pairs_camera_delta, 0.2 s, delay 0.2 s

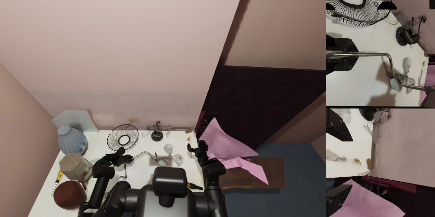R 271 294 1218, -8 -25 96, 100 -6 6, 108. L -264 421 1195, 49 25 83, 51 70 -51, 13. Camera 1256, 2 -65 -76

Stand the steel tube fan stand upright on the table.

L: position x=-39 y=+11 z=+5 rotation rx=-9.0 ry=+0.2 rz=-3.7 grip=-13
